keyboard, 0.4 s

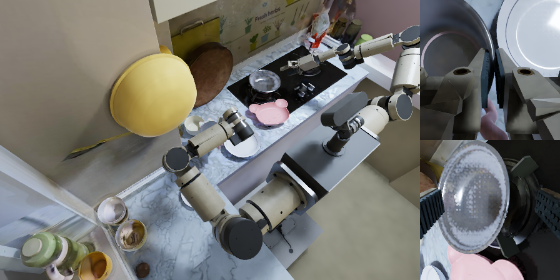R 431 918 1059, -69 68 25, 72 64 24, 75. L 63 935 636, -3 94 34, 96 12 -26, 5. Camera 1070, 0 84 54, 100 0 0

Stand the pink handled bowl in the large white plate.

L> d127 f10 s14 i1 e28 l2 x5
